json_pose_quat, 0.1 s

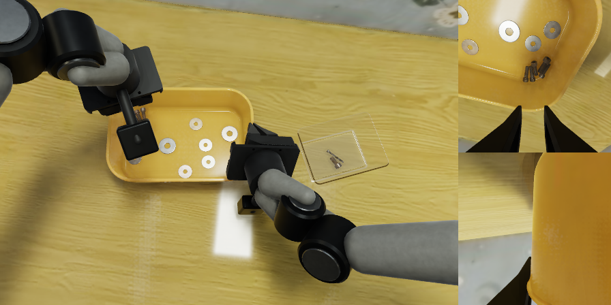R 480 -17 65, 82 6 -57, 3 99 13, 3. L 512 176 119, 7 3 -100, -30 95 1, 21. Camera 269 68 656, 28 -7 -96, -5 -100 6
{"right": {"position": [0.480, -0.017, 0.065], "rotation": [0.463, 0.043, 0.884, 0.054], "gripper": 0.003}, "left": {"position": [0.512, 0.176, 0.119], "rotation": [0.037, -0.151, 0.988, 0.009], "gripper": 0.021}}

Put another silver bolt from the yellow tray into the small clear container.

{"right": {"position": [0.479, -0.018, 0.063], "rotation": [0.460, 0.043, 0.885, 0.051], "gripper": 0.000}, "left": {"position": [0.511, 0.174, 0.103], "rotation": [0.034, -0.151, 0.988, 0.008], "gripper": 0.022}}
